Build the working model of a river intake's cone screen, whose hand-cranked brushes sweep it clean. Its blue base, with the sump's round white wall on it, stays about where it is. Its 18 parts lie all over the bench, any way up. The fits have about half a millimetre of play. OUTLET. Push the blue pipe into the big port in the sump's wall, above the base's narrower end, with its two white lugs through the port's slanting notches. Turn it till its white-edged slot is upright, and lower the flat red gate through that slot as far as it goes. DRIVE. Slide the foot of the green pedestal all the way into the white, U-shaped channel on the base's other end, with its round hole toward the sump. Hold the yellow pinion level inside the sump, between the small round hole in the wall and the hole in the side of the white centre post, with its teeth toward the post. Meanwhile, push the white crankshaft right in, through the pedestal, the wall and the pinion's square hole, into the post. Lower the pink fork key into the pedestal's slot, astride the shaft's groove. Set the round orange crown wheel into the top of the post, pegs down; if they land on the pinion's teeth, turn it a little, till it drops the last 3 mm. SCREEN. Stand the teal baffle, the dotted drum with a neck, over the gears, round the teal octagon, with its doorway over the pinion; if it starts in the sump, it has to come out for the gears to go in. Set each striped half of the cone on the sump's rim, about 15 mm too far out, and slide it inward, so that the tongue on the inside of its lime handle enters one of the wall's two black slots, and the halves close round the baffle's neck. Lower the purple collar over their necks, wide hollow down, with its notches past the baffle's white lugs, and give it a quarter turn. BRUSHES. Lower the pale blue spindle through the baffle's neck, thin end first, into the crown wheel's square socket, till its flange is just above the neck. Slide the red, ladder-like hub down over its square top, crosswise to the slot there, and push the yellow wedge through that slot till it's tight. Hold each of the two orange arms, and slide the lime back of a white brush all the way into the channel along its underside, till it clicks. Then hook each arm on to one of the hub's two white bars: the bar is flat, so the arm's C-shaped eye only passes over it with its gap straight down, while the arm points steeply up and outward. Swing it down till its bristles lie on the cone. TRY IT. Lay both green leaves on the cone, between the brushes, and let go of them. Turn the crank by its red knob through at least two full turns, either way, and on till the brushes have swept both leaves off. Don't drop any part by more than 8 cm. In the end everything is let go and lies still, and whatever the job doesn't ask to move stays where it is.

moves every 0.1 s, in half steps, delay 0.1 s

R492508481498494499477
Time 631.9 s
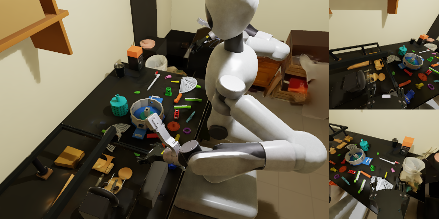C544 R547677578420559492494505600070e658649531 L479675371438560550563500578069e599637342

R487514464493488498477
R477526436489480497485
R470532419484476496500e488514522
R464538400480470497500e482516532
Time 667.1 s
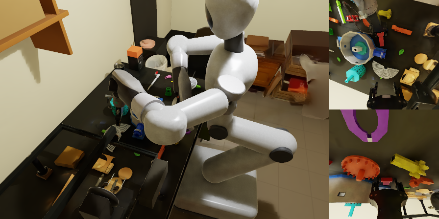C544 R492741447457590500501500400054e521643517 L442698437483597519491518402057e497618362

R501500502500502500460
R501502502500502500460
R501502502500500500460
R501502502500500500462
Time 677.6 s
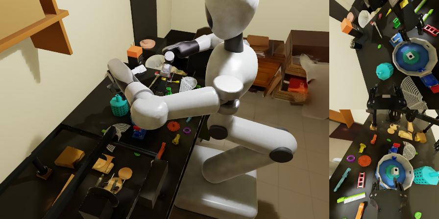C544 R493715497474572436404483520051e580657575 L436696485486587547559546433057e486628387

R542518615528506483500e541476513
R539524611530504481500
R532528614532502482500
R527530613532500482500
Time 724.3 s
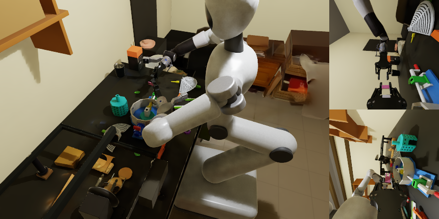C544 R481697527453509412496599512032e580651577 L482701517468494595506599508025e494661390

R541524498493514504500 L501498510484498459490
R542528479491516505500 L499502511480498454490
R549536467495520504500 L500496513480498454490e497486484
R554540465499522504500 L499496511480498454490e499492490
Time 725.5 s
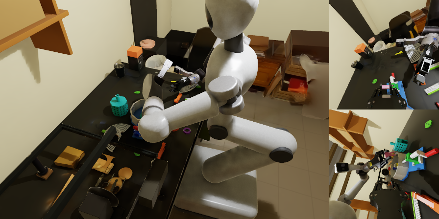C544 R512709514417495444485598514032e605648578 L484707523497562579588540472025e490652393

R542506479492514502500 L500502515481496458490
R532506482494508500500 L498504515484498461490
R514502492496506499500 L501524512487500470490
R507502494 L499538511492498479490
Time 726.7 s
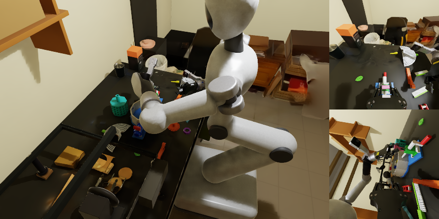C544 R521710511412492453486598510032e608651577 L485717525520571567596500472025e491655406

hold
L501500502506502498490
L498502501512502497490
L493508496508500498490
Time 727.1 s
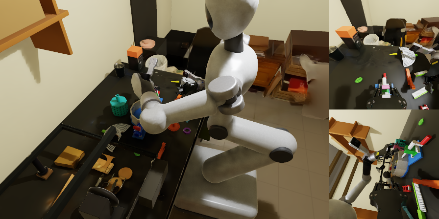C544 R521710511412492453486598510032e608651577 L485717526522569569595500470025e491656406

L494510495
L498506499
L498508499
L499508498
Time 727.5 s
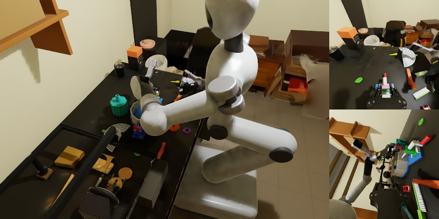C544 R521710511412492453486598510032e608651577 L484718526522567571596500470025e491657405

L502506499
L500506500
L500508500
L500510500
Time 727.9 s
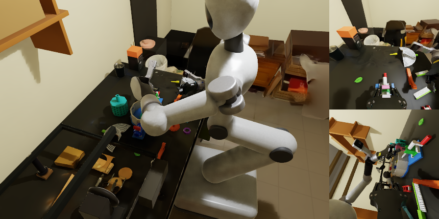C544 R521710511412492453486598510032e608651577 L485719526522567571596500470026e491658405

L500510500
L500510500
L500506500
L499506498
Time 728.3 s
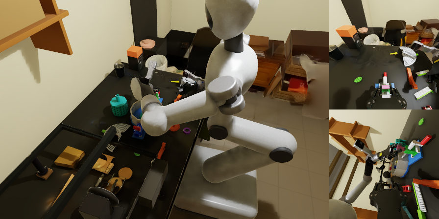C544 R521710511412492453486598510032e608651577 L485721526522567571596500470026e492658405

L499506498
L500508500
L498510501
L500510500
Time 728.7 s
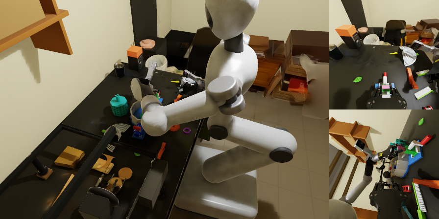C544 R521710511412492453486598510032e608651577 L485722526522567571596500470026e492659405

L499508498
L499508498
L499510498
L500510500
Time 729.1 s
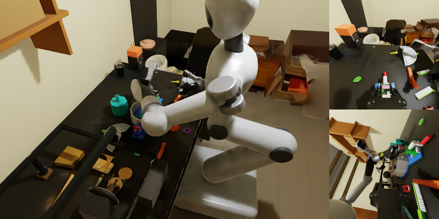C544 R521710511412492453486598510032e608651577 L485723526522567571596500470026e492659406

L500510500
L500506500
L498506499
L498508499
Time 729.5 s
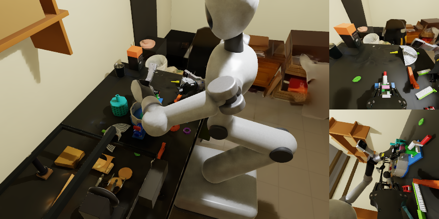C544 R521710511412492453486598510032e608651577 L485724526522567571596500470026e492660406

L499510498
L500510500
L500510500
L501510498
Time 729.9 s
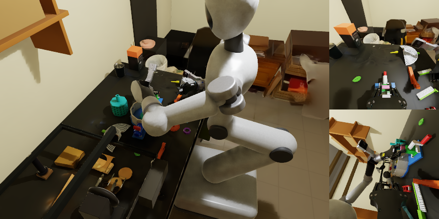C544 R521710511412492453486598510032e608651577 L484725526522567571595500470026e493660406

L500500500
hold
hold
hold
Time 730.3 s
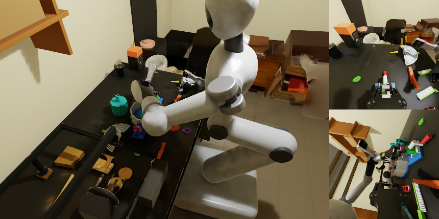C544 R521710511412492453486598510032e608651577 L484725526522567571596500470026e493660407

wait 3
L500502500
L500504500
L500504500
L499504498
L501504496498500499490
L502506493496498499490
L500506494
L501506496
L501506496
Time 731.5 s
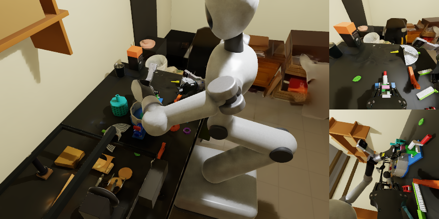C544 R521710511412492453486598510032e608651577 L484725526521568570596500471026e493660407

L501508496
L501508496
L501508496
L501508496
L500508494
L500500500500500500490
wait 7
L500504500
L500506500
L499510498
L499510498
L499510498
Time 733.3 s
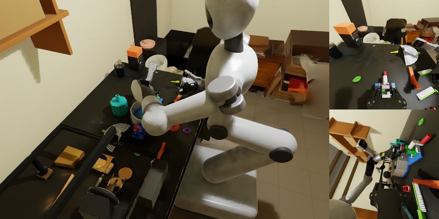C544 R521710511412492453486598510032e608651577 L484725526521568571596500471026e493660407

L499510498
L500500500
hold
hold
hold
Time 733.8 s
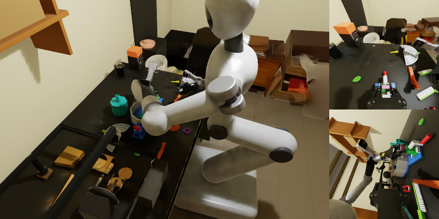C544 R521710511412492453486598510032e608651577 L485725526521568570596500471026e493660407

hold
L499498498504500499490
L501494496506500498490
L499496496
L499496498
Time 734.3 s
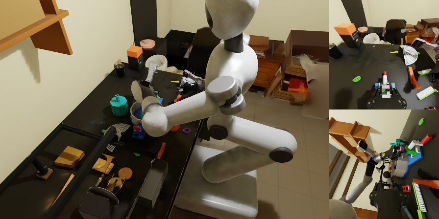C544 R521710511412492453486598510032e608651577 L485725526522567571596501471026e493660406

L498496501
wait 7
L500502500
L500506500
L500508500
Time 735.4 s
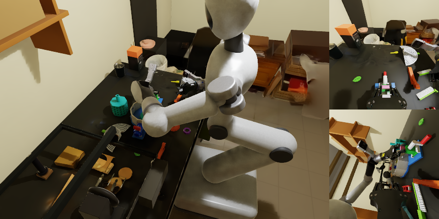C544 R521710511412492453486598510032e608651577 L484725526522566572596500471026e493660406

L502508499
L502510499
L501510498
L501510498
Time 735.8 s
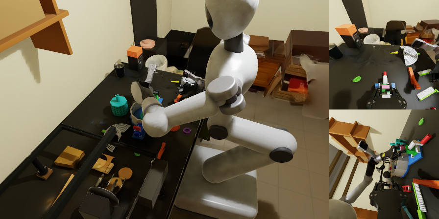C544 R521710511412492453486598510032e608651577 L484725526522565572596500471026e493661406

L501510498
L501510498
L501510498
L501510498
L501510498
L501510498
L501510498
L499504498500500500514
L499498498502500499512
L499500498500500500509
hold
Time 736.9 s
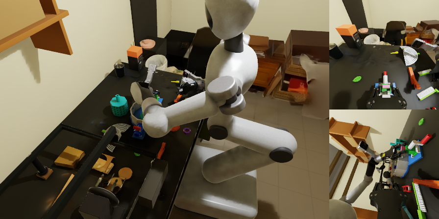C544 R521710511412492453486598510032e608651577 L484725526522565573596500471036e493661405

hold
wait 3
L500490492
L495482483
L487476470
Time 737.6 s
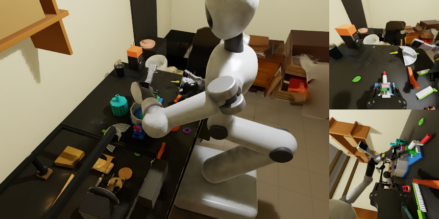C544 R521710511412492453486598510032e608651577 L485724525522565573595500470036e493660404

L486470467
L488464453496502501500
L494460443493504504500
L510470441487510512500
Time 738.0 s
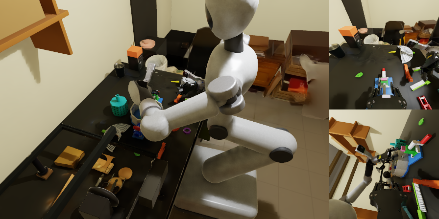C544 R521710511412492453486598510032e608651577 L483718517523567571595500469036e491656397

L526484440480518516500
L540496432473524521500
L549502425468526524500e492466481
L558508414468526524500e496470478
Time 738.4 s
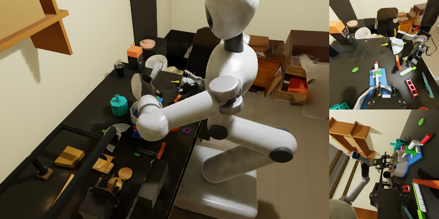C544 R521710511412492453486598510032e608651577 L490715503523580555590504456036e488648391

L563510408469526522500
L558518399468526524500
L556518400469528524500
L550522402469528522500
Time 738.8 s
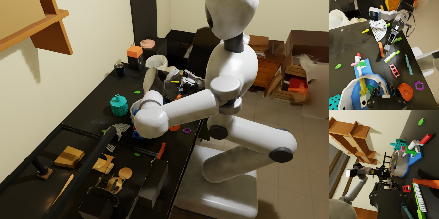C544 R521710511412492453486598510032e608651577 L503718484517594530578506438036e487640388

L541526406468528524500
L530524426473528523500
L523522443478524519500e495480526
L513516461485516513500e496488520
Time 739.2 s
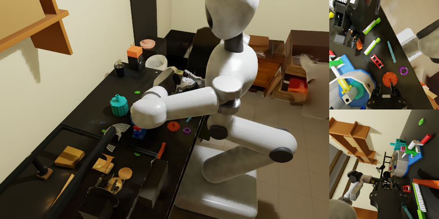C544 R521710511412492453486598510032e608651577 L511723466505600507565502424036e486633390

L513512473490512507500
L500506487495508506500
hold
hold
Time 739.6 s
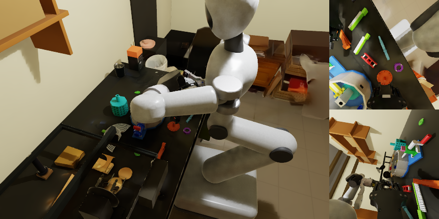C544 R521710511412492453486598510032e608651577 L513725461501600500559500419036e485631393

hold
hold
hold
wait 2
L500506500501500502489
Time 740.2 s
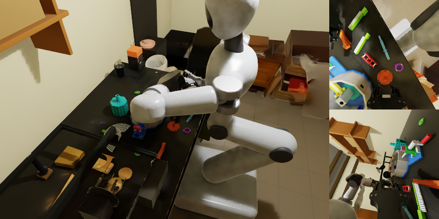C544 R521710511412492453486598510032e608651577 L513726461501600501559500419036e485631394

L500514500499500502489
L502520499499500502492
L498522501
L500520500499498502500
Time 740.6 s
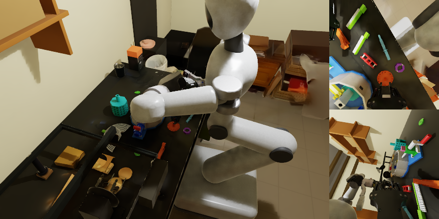C544 R521710511412492453486598510032e608651577 L513728461499600500558501419025e485632395

L500520500
L500520500
L498522501
L500522500
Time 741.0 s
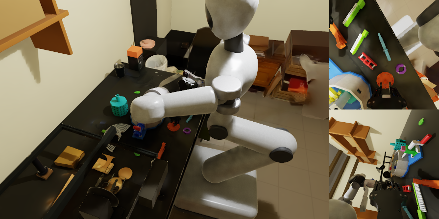C544 R521710511412492453486598510032e608651577 L513732461498600500559501419025e485635396

L500520500e499502511
L500520500e499502511
L499518498
L502512499
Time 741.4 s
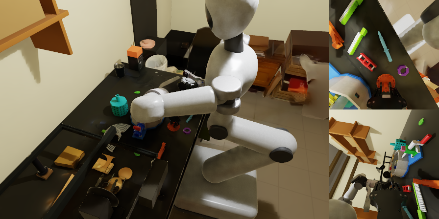C544 R521710511412492453486598510032e608651577 L512736461497600500559502419025e485636397

L502506499
hold
hold
hold
L500502500500500500475
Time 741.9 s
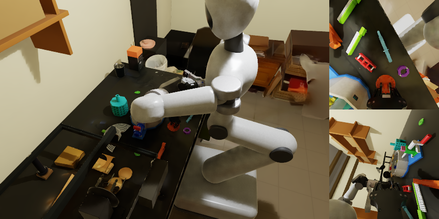C544 R521710511412492453486598510032e608651577 L512737461498600500559501419025e485637397

L500500500500500500475
L500500500500500500486
L500500500500500500488
L500500500500500500488
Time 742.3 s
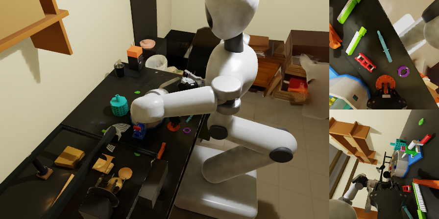C544 R521710511412492453486598510032e608651577 L512737461497600500559501419012e485636397

L500500500500500500488
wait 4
R497494497506500507506 L500480500
R493486492512502513506 L500462500
R487478483519506523500 L496434501504500499490
R483470478524506531500 L494416500506500498490
R481464472527508534500 L484424501518498497490
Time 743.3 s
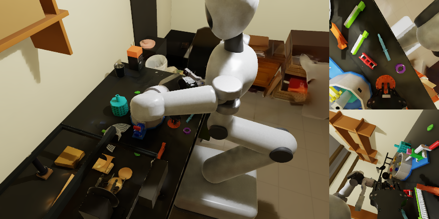C544 R519707508412486454474594521038e607653576 L513728461498600501558501419012e486631394

R477462473532510536500 L475440501530498495490
R479462471532508538500 L467456493537498491490
R479464471533508540500 L461460495545498489490
R479472473532510536500e497538482 L456464492545496489490
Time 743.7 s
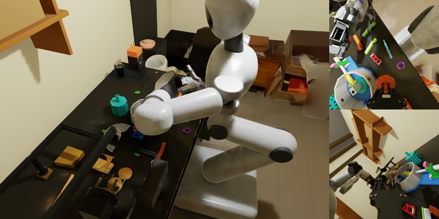C544 R515699502415473454452575544038e605660574 L509716462505597524558517420012e491627374

R479478473531510535500e502538479 L459468489543496489490
R482486480528510531500 L459470489543496491490
R484488482525508528500 L457470490541494490490
R485488484524508524500 L459472489541496490490
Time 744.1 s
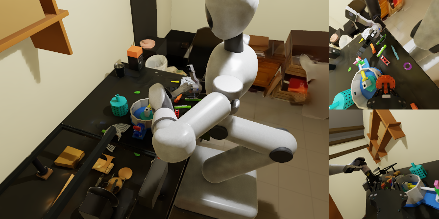C544 R512695497421463452439549562038e604667570 L501709461512583554560537429012e504629352

R485490486521508523500e516530476 L462472490541496490490e553520455
R485492486521508523500e524536470 L461472489540496488490
R486500489521510521500 L462472490542496487490
R488498487521508523500 L459472489542496487490
